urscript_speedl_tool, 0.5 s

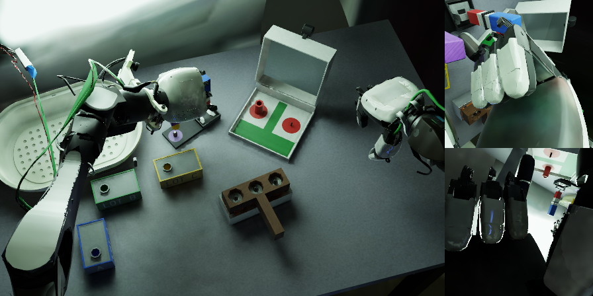R 283 910 543, -56 83 -5, 22 8 -97, 51, tips 41 111 70, 45 35 76, 24 75 5, 38 73 -10, 51 70 -25. L -98 898 602, -3 100 6, 92 0 39, 21, tips 35 -92 74, 37 -45 76, 22 -73 12, 37 -72 -1, 51 -71 -14. Camera 1008, 0 87 50, 100 0 0

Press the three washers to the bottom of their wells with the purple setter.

speedl(in_tool([0.000, 0.000, 0.000, 0.00, 0.00, 0.00]), a=5) # right
rq_move(112) # right
set_thumb([0.000, 0.000, 0.000]) # right
set_index([0.000, 0.000, 0.000]) # right
set_middle([0.000, 0.000, 0.000]) # right
set_ring([0.000, 0.000, 0.000]) # right
set_little([0.000, 0.000, 0.000]) # right
speedl(in_tool([0.008, -0.006, 0.010, 0.00, 0.01, -0.02]), a=5) # left
rq_move(248) # left
set_thumb([0.000, 0.000, 0.000]) # left
set_index([0.000, 0.000, 0.000]) # left
set_middle([0.000, 0.000, 0.000]) # left
set_ring([0.000, 0.000, 0.000]) # left
set_little([0.000, 0.000, 0.000]) # left
